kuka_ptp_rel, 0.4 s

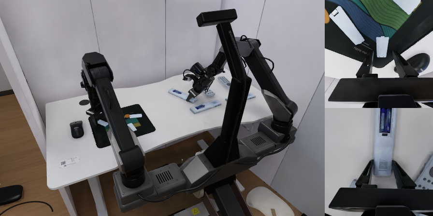R joints 25 129 -67 -9 -2 -5, 425 -132 15, 44 23 -87, 46 -89 0, 49. L joints 6 137 -98 45 -1 149, 413 376 19, 1 -1 -100, -61 79 -1, 51. Camera -472 418 694, 75 -31 -59, -39 -92 0

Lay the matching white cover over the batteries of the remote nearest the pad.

R: PTP_REL {A1 -0.05, A2 -0.05, A3 -0.07, A4 0.15, A5 0.07, A6 -0.09}
R: GRIP(36.2)
L: PTP_REL {A1 0.02, A2 -0.03, A3 -0.26, A4 0.28, A5 0.00, A6 0.02}
L: GRIP(50.3)
